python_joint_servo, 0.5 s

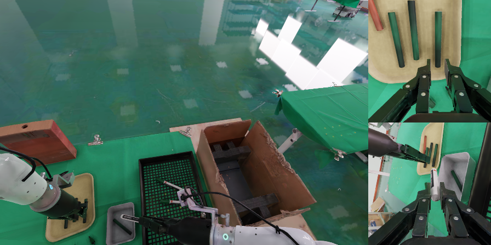R joints 43 -43 -67 76 -19 -28 24, 342 6 155, 38 81 -43, 21 -54 -82, 13. L joints -87 69 81 -44 107 69 -118, 421 252 47, 1 0 -100, 11 -99 0, 20. Camera 221 -57 778, 63 -18 -75, -19 -98 7
right.servo_j([0.748, -0.748, -1.176, 1.334, -0.332, -0.483, 0.420])
right.gripper.move(0.013)
left.servo_j([-1.516, 1.205, 1.418, -0.762, 1.871, 1.200, -2.061])
left.gripper.move(0.020)

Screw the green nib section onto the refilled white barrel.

right.gripper.move(0.000)
left.servo_j([-1.471, 1.287, 1.406, -0.559, 1.854, 1.123, -1.942])
left.gripper.move(0.018)
